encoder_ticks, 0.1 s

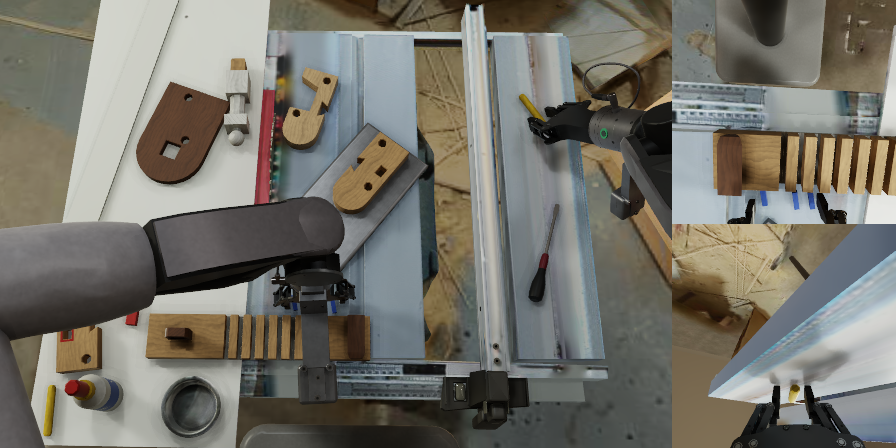R joints 84 36 -122 -44 -90 -19 -26, 662 -284 8, 55 33 -77, -52 85 -1, 25. L joints -103 22 127 -97 -1 -15 -57, 368 65 12, 1 0 -100, -8 100 0, 70. Camera 172 32 909, 33 0 -95, 1 -100 0
3005,2462,658,1542,1026,1832,1755,25,877,2299,3489,942,2041,1881,1396,70

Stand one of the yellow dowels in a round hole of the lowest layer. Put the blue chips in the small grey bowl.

3005,2461,658,1542,1026,1832,1755,25,886,2297,3492,947,2048,1884,1402,70
